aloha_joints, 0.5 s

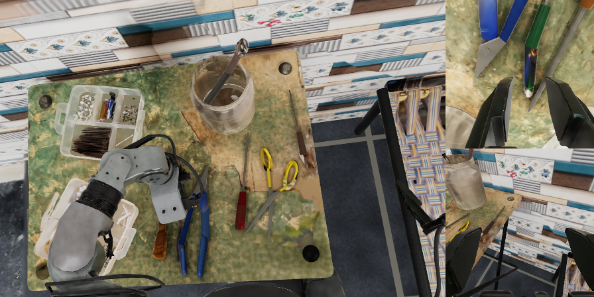R joints -8 -21 -57 -36 7 53 79, 240 -267 186, 87 41 -28, 42 -91 -5, 82. L joints -87 59 -85 24 19 -52 -62, 288 166 52, -1 -1 -100, -17 99 0, 30. Camera 148 -9 848, 24 9 -97, -7 -99 -11
[-1.523, 1.036, -1.483, 0.422, 0.330, -0.908, -1.083, 0.37, -0.132, -0.359, -1.000, -0.626, 0.127, 0.923, 1.380, 1.00]

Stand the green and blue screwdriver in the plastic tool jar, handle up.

[-1.489, 1.011, -1.488, 0.434, 0.375, -0.883, -1.042, 0.37, -0.132, -0.359, -1.000, -0.626, 0.127, 0.923, 1.380, 1.00]
